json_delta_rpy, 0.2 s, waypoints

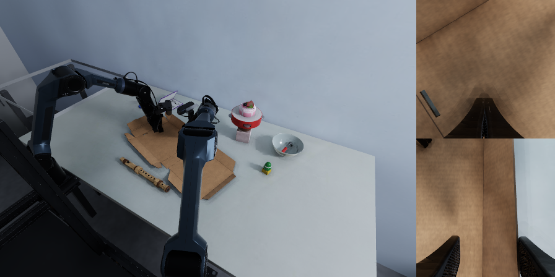R 473 25 39, 16 54 -82, 96 -27 1, 46. L 431 167 16, 18 -14 -97, -72 -70 -3, 0. Camera -109 -429 657, 63 39 -67, 52 -85 0

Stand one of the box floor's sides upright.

{"right": {"position": {"x": -10.8, "y": 4.8, "z": -6.8}, "rotation": {"roll": 0.0, "pitch": 0.8, "yaw": 0.3}}, "left": {"position": {"x": -7.2, "y": 4.7, "z": -21.1}, "rotation": {"roll": 0.6, "pitch": 2.0, "yaw": 0.5}}}
